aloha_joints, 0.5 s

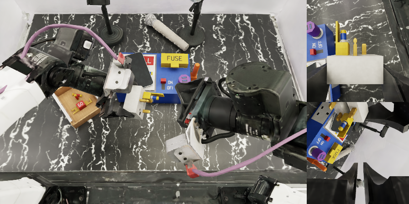R joints 51 60 69 -43 -8 -94, 210 -59 315, 41 72 -56, 29 49 83, 10. L joints -27 82 72 -50 57 62, 228 50 230, -13 -87 -47, -97 20 -11, 72. Camera -2 1 717, 42 0 -91, 0 -100 0
[-0.471, 1.429, 1.262, -0.880, 0.989, 1.075, 0.80, 0.893, 1.043, 1.202, -0.758, -0.135, -1.634, 0.12]

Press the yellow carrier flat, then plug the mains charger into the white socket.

[-0.405, 1.546, 1.295, -1.335, 1.006, 1.517, 0.34, 0.501, 1.124, 0.519, 0.318, -1.094, -1.713, 0.09]
